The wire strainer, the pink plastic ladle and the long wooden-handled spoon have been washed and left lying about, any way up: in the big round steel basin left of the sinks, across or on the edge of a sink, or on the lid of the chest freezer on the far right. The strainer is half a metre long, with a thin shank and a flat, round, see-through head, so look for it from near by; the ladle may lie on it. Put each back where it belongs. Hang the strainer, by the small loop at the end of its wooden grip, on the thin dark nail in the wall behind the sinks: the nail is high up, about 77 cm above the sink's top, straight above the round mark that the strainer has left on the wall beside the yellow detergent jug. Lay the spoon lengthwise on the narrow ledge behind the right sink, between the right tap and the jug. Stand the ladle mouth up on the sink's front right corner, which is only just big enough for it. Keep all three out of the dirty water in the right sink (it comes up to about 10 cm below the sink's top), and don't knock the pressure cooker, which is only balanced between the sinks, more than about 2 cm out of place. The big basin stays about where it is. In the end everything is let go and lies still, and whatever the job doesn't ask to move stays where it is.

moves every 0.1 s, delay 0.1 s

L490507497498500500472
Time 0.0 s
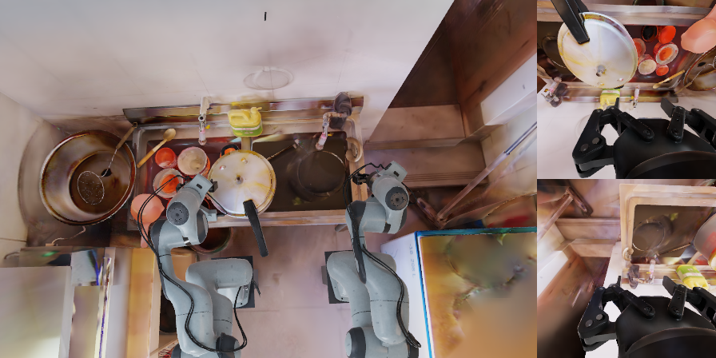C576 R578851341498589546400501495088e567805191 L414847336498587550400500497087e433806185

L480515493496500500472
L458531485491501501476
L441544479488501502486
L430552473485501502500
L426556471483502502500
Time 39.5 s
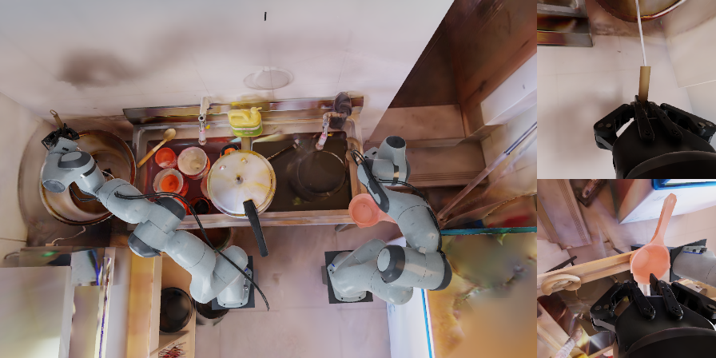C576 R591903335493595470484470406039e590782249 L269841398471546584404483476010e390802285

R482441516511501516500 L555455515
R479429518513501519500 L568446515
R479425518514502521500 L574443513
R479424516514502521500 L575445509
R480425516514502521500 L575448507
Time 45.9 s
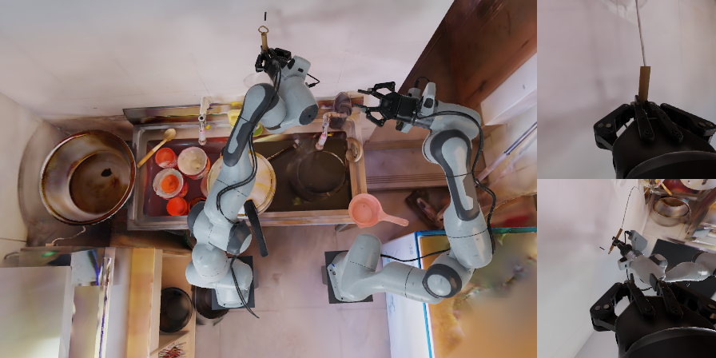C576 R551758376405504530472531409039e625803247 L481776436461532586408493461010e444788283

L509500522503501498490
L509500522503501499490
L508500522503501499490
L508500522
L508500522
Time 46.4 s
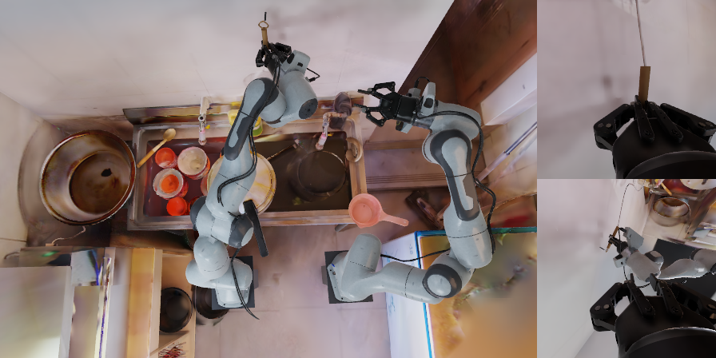C576 R551758376405504530472530409039e625803247 L481777442461532587408495461010e445791288

L508500522
L508500521
L508500517
L507500513
L507501510
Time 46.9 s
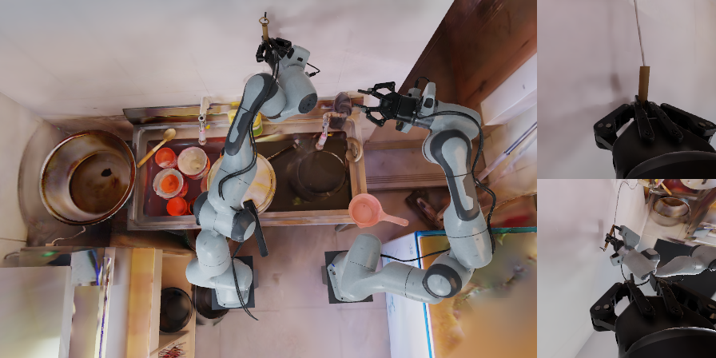C576 R551758376405504530472530409039e625803247 L482778446462531587408496461010e447795293

L506501508
L505500506
L505499506
L505499505
L504499504
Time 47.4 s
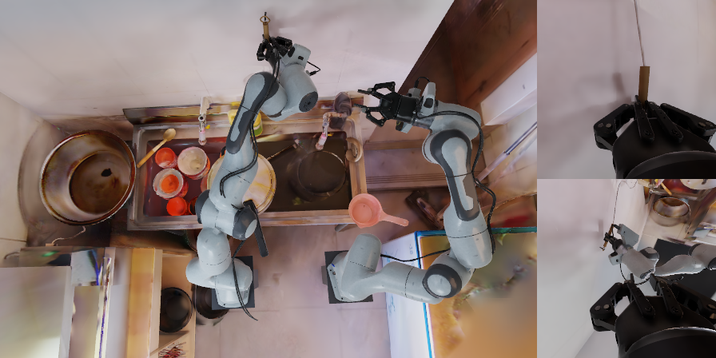C576 R551758376405504530472530409039e625803247 L482778448462531587408496461010e448796295

L502499502
hold
hold
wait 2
L500502500
L501504500498500500490
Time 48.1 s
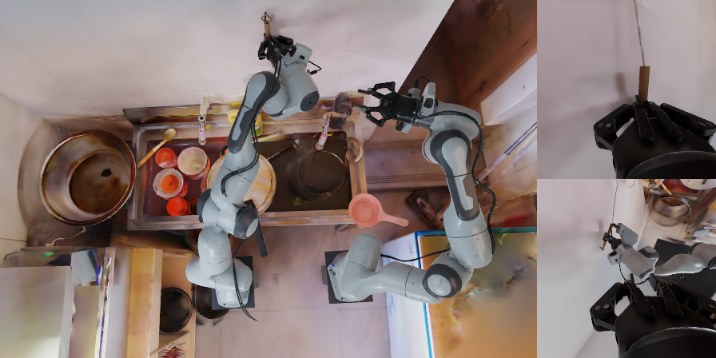C576 R551758376405504530472530409039e625803247 L483778449462530588408496461010e449797295

L501507500
L501509501497500500490
L501508500497500500514
L501508500
L502508500
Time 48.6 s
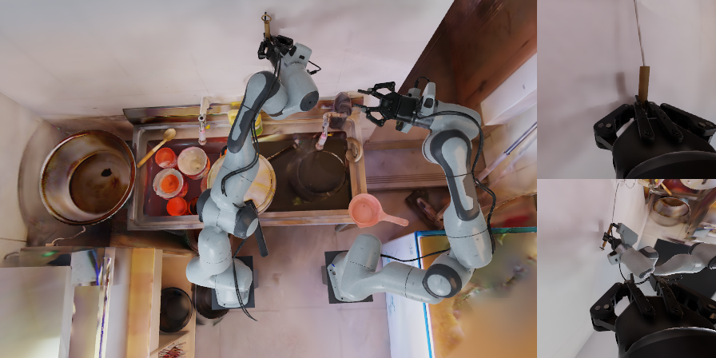C576 R551758376405504530472530409039e625803247 L483778449462530587408495462014e449797296

L502507499497500499495
L501507499498500498489
L500506499498500498492
L500505499
L499503499
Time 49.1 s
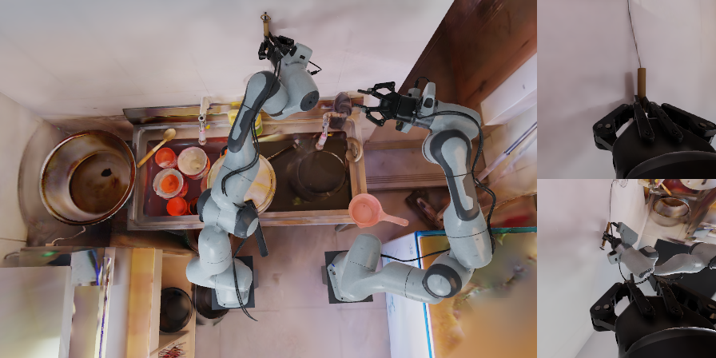C576 R551758376405504530472530409039e625803247 L484779449462531587408495462013e449798296

L499502499
L498501499
L498501499
L498501499
hold
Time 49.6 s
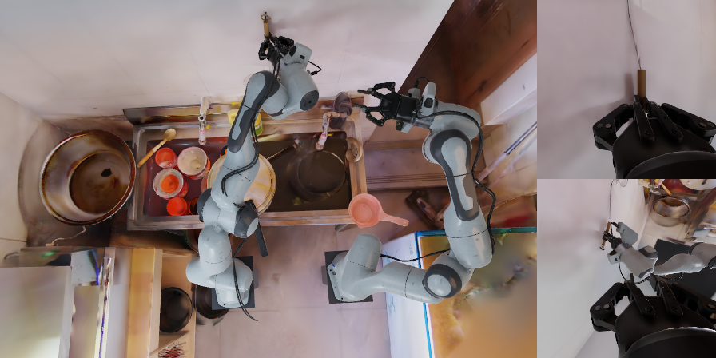C576 R551758376405504530472530409039e625803247 L484780449463532587408495462013e449798296

L499500499500499500505
L500500499500500500505
hold
hold
hold
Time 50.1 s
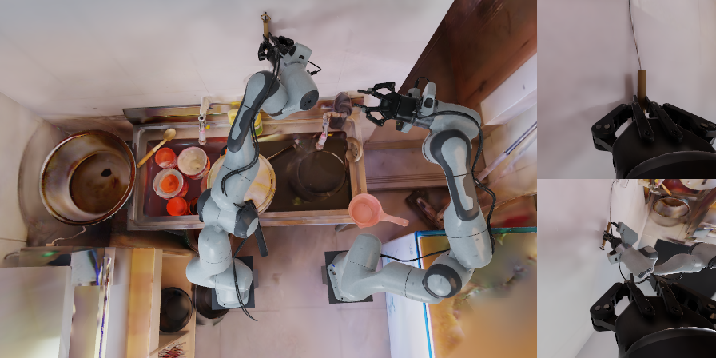C576 R551758376405504530472530409039e625803247 L483780449462532587408495462018e449798296

hold
hold
hold
hold
hold
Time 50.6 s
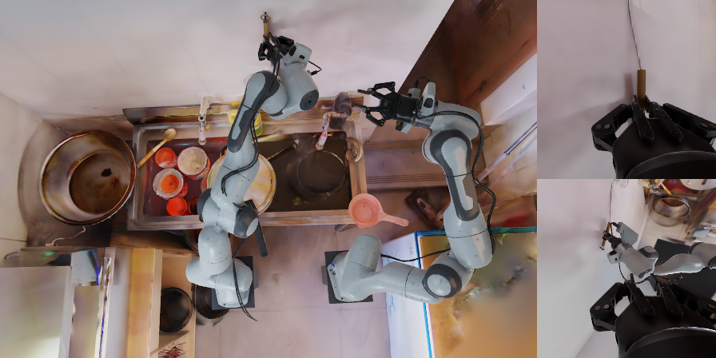C576 R551758376405504530472530409039e625803247 L484780449463532587408495462018e449798296

L500500499500500501511
L500500499500500501511
L500500499500500501509
hold
hold
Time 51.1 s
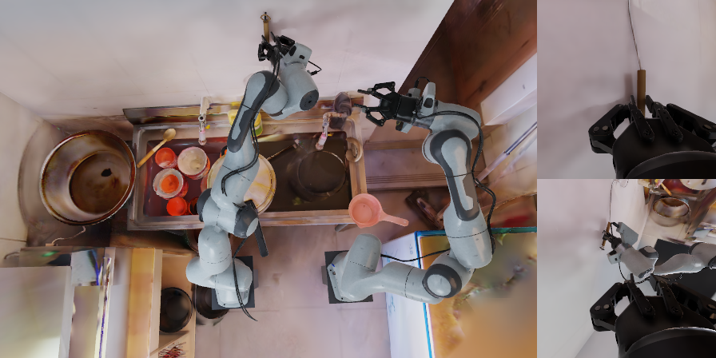C576 R551758376405504530472530409039e625803247 L484780449463532587408495462029e449797296

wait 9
L502497493
L505495486
L511490472500499499515
L516486460500499499515
L505497449496502499512
L492511442492504499500
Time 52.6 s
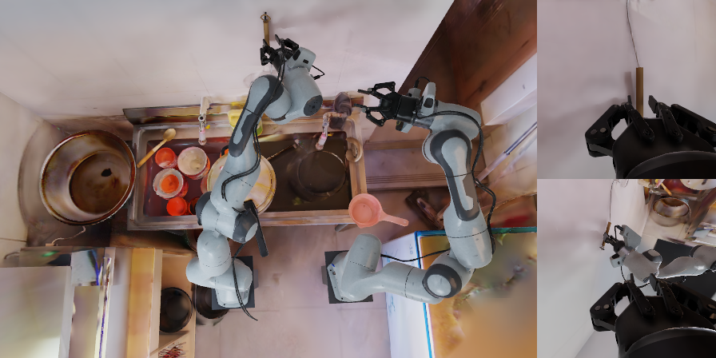C576 R551758376405504530472530409039e625803247 L487777442463532587407493463043e448794290

L464535452487507500500
L443551465485510501500
L429563476484512502500
L424568481483513502500
L427567482483514501500
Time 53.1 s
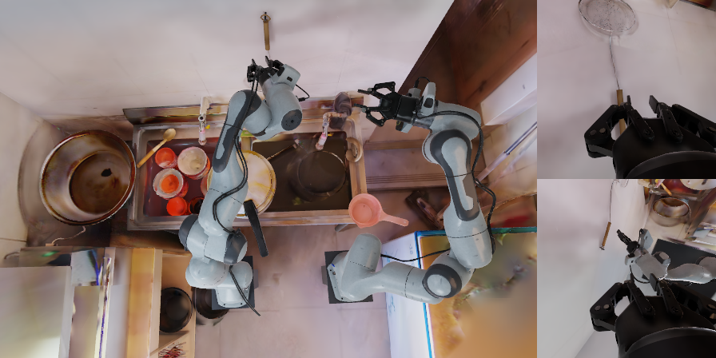C576 R551758376405504530472530409039e625803247 L473790430471546584404486474045e440783272

L432563481484514501500
L436559482485514501500
L438556483485515501500
L440554485485515500500
L440552488486515500500
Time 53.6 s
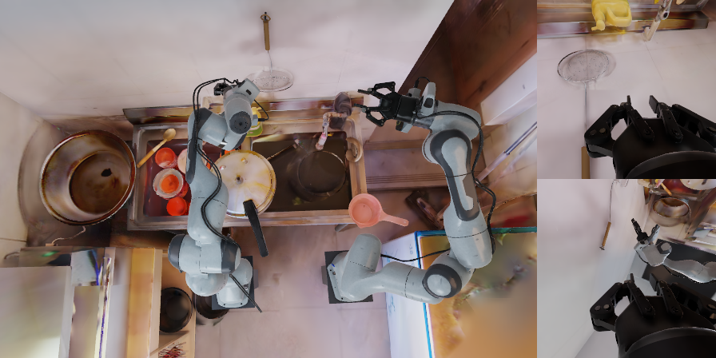C576 R551758376405504530472530409039e625803247 L444817424481566573402479494045e434780262

L441551490487515501500
L441550493487515501500
L441550495487515501500
L441551498487515502500
L441553500486516502500
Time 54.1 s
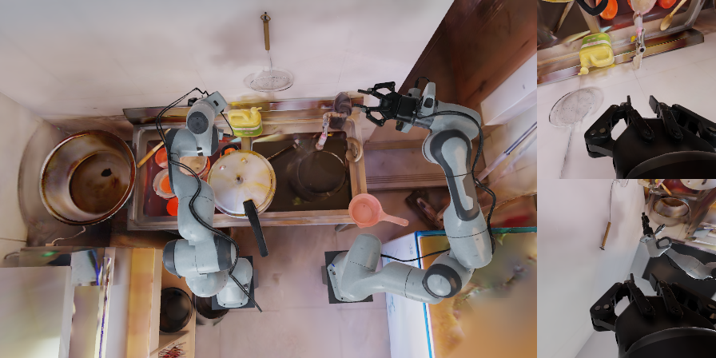C576 R551758376405504530472530409039e625803247 L418840417491580559404478515045e430780262

L441554502485516502500
L440554504485515501500
L439553507485515501500
L438552510485515501500
L437553513485515501500
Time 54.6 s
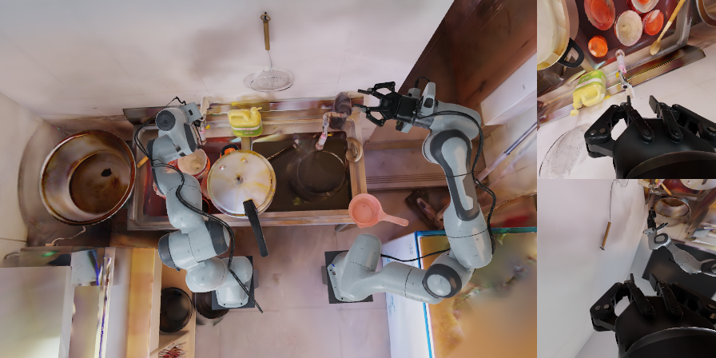C576 R551758376405504530472530409039e625803247 L392864410497591541409482536045e425783271

L436553514485515501500
L435554515485516501500
L434555515485516501500
L432556516485516502500
L430558515485515502500
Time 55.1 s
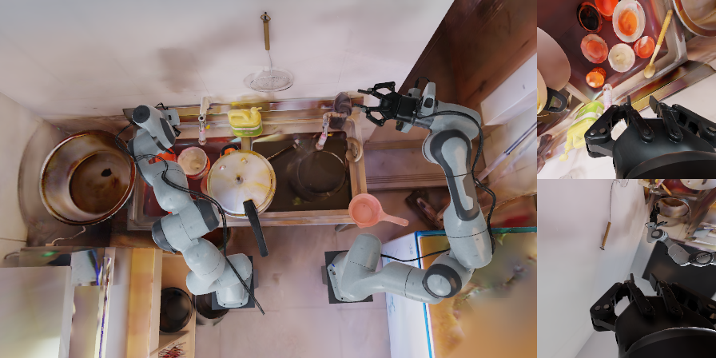C576 R551758376405504530472530409039e625803247 L368887405501598519417491554045e415792287

L429559515485515503500
L431557515487513503500
L433555515490511503500
L442547516494508502500
L449541515497506502500
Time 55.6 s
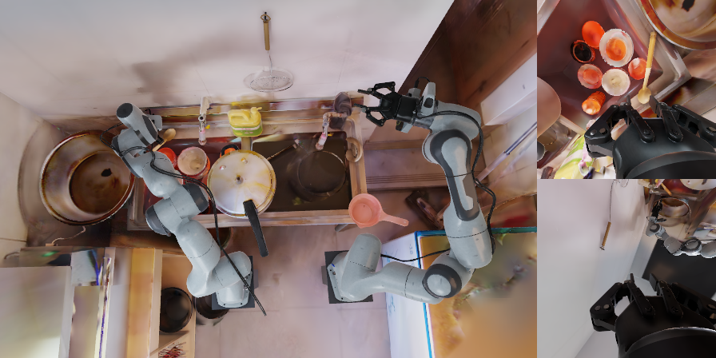C576 R551758376405504530472530409039e625803247 L343909403502600501425500566045e403808302

L462529516499505502500
L472520515500504502500
L484510515500504502500
L492503515500503501500
L496500514500503501500
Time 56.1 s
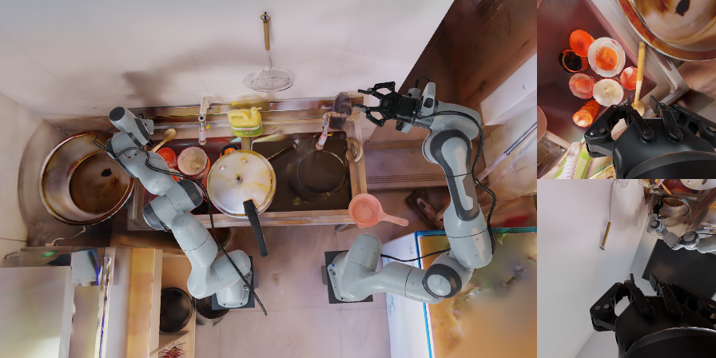C576 R551758376405504530472530409039e625803247 L331919403501600499426501567045e396819307

L497499513500503501500
L497500511500503501500
L498501511500503501500
L497501510
L498500509
